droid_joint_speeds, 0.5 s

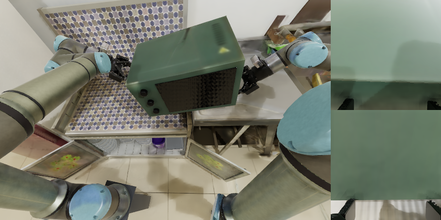R joints 71 -68 85 -84 -54 56, 605 -201 218, -11 66 -74, 99 15 -1, 88. L joints 98 -82 101 -110 -148 -91, 539 291 330, 13 -84 -53, -99 -15 0, 88. Camera 71 1 752, 54 19 -82, 19 -98 -9

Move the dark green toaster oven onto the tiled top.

[0.00, -0.02, 0.00, 0.01, 0.01, 0.00, 0.00, 0.02, 0.01, 0.01, 0.00, 0.00, 0.03, 0.00]
